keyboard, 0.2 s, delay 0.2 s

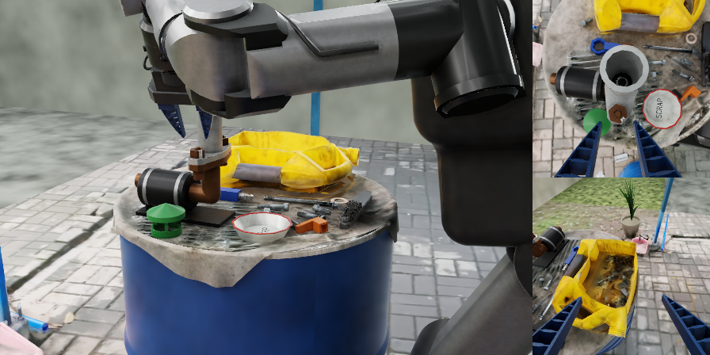R 206 203 1452, -82 57 7, 10 3 99, 101. L -127 243 1065, 10 88 46, 98 0 -22, 39. Camera 430, 0 29 96, 100 0 0

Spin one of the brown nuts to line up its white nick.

L> f13 w4 x1
